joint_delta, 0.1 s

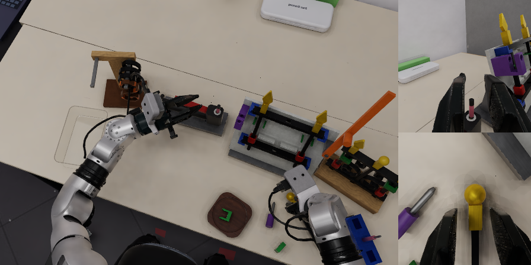R joints -60 -62 49 1 43 69 36, 302 -200 21, 21 21 -95, 70 -71 0, 32. L joints -40 40 -21 22 -50 -8 -39, 406 88 177, 63 -76 16, -77 -64 -4, 19. Camera 75 -34 922, 34 12 -93, 32 -95 0

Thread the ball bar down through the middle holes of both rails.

R501504502508495493499498 L500500500500500500500501
